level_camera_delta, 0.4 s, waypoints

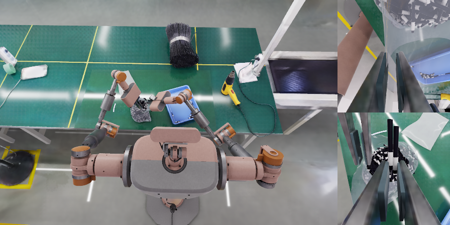R -149 1150 695, -68 65 34, 45 0 89, 7. L -211 1182 676, 40 88 -27, 39 10 92, 8. Camera 1354, -1 88 47, 100 1 0

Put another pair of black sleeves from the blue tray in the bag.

R495508497500501501511 L500500500500500500495
